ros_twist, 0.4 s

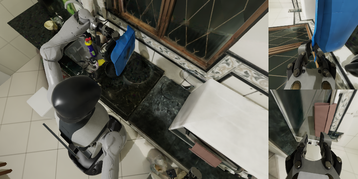R 189 -701 310, 96 4 -26, 26 1 96, 39. L 539 162 437, 21 -94 -28, -6 28 -96, 9. Camera 120 -318 1149, 26 21 -94, 62 -78 0

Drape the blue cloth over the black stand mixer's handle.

right_twist: {linear: {x: 0.000, y: 0.000, z: 0.000}, angular: {x: 0.00, y: 0.00, z: 0.00}}
right_gripper: {position: 0.040}
left_twist: {linear: {x: 0.000, y: 0.000, z: 0.000}, angular: {x: 0.00, y: 0.00, z: 0.00}}
left_gripper: {position: 0.000}
